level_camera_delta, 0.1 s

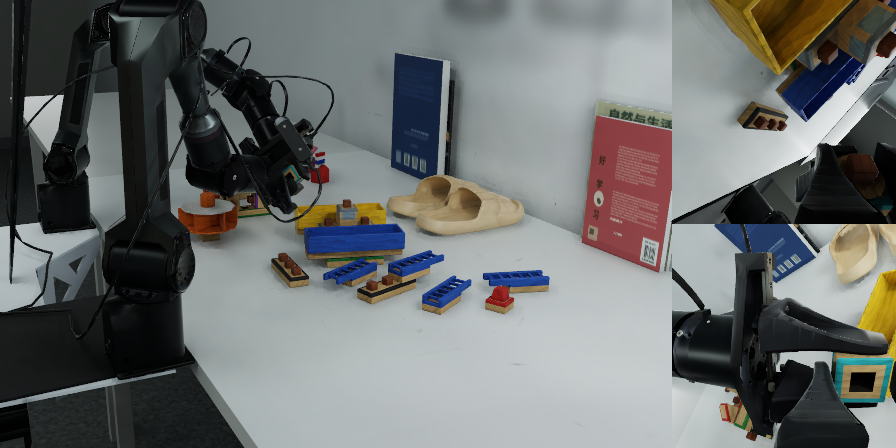R -75 319 1247, 42 28 86, 55 68 -49, 42. L -64 326 1261, 43 58 -69, 72 -68 -13, 30. Camera 451, 0 30 95, 100 -1 0

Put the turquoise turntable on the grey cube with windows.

R493496475497500498501 L499500500500500501470
